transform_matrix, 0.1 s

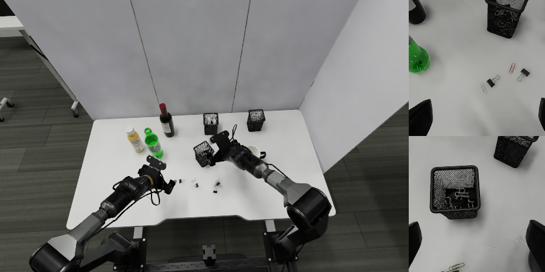R 357 -71 182, 53 31 -79, 48 -88 -1, 99. L 250 160 187, 50 -28 -82, -54 -84 -4, 98. Camera -95 -14 1040, 53 0 -85, -3 -100 -2
right matrix: 0.695 0.483 0.533 0.357 0.374 -0.876 0.306 -0.071 0.615 -0.013 -0.789 0.182; gripper: 0.099
left matrix: 0.679 -0.540 0.497 0.250 -0.465 -0.841 -0.277 0.160 0.568 -0.043 -0.822 0.187; gripper: 0.098

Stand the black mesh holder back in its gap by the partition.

right matrix: 0.678 0.526 0.513 0.364 0.416 -0.850 0.322 -0.032 0.606 -0.005 -0.795 0.160
left matrix: 0.705 -0.461 0.539 0.231 -0.367 -0.887 -0.279 0.181 0.606 -0.001 -0.795 0.180; gripper: 0.099
